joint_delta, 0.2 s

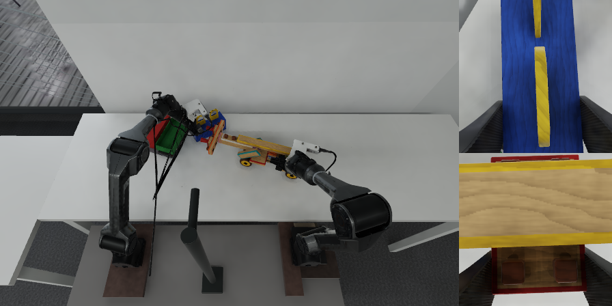R joints 17 79 -35 -34 30 60, 283 -277 81, 46 -15 -88, -30 -95 1, 63. L joints -12 129 -106 -28 54 58, 494 99 66, 24 -41 -88, -86 -50 0, 56. Camera -175 -37 889, 54 0 -84, 0 -100 0

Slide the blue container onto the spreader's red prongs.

R500500500500500500458 L494473502528512439459
